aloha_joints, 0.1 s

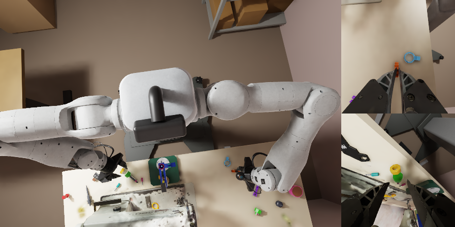R joints -95 17 31 -137 -123 -2 13, 213 -235 43, 43 35 -83, -67 74 -3, 49. L joints 15 -5 15 -107 -10 10 -57, 291 326 39, -1 -22 -97, -100 9 -1, 9. Camera 113 18 1047, -16 2 -99, 14 99 0
[0.269, -0.085, 0.261, -1.866, -0.181, 0.178, -0.993, 0.11, -1.662, 0.292, 0.534, -2.386, -2.142, -0.035, 0.235, 0.60]

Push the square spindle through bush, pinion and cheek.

[0.258, -0.075, 0.255, -1.879, -0.181, 0.184, -1.009, 0.00, -1.664, 0.261, 0.543, -2.371, -2.147, -0.056, 0.237, 0.61]
